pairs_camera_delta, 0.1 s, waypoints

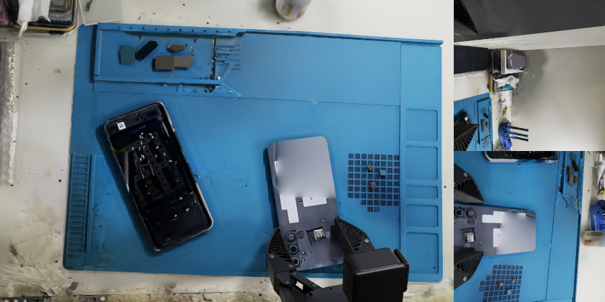R 98 93 692, -19 -53 82, 98 -14 14, 67. L -255 101 477, 10 -92 38, 99 12 2, 108. Camera 709, 6 -11 -99

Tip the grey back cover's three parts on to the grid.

R: position x=-9 y=-4 z=+5 rotation rx=+1.0 ry=+3.2 rz=-0.3 grip=-10
